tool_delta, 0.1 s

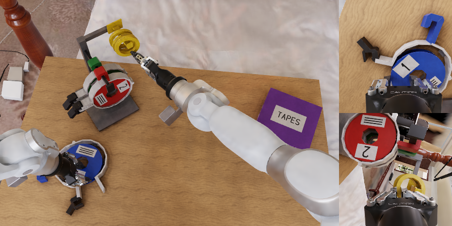R -105 773 614, -68 12 73, -30 -94 -12, 10. L -247 958 309, 28 95 14, -48 1 88, 43. Camera 1076, 0 88 48, 100 0 0

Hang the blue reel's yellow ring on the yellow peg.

R502493502500500500490 L503502500500501500457
